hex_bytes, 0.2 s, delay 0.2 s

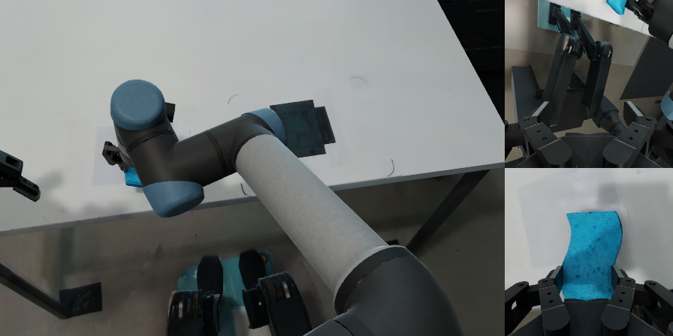R -217 786 470, -19 96 20, 97 21 -8, 55. L -344 603 288, 56 82 -13, 79 -48 39, 85. Camera 856, 0 86 52, 100 0 0

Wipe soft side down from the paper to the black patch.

90076E71798C61CA5ED3C9EB9938E46217F555C003
